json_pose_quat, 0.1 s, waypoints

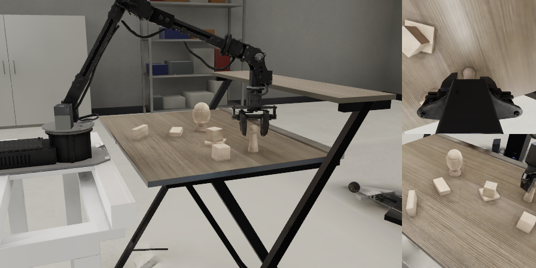R 391 -86 50, 0 -1 -100, 94 -35 0, 34. Camera -20 -852 252, 34 91 -24, 94 -35 0
{"arm": {"position": [0.391, -0.086, 0.050], "rotation": [0.002, 0.821, 0.571, -0.002], "gripper": 0.034}}

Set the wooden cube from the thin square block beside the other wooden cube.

{"arm": {"position": [0.391, -0.087, 0.053], "rotation": [0.003, 0.821, 0.571, -0.001], "gripper": 0.036}}
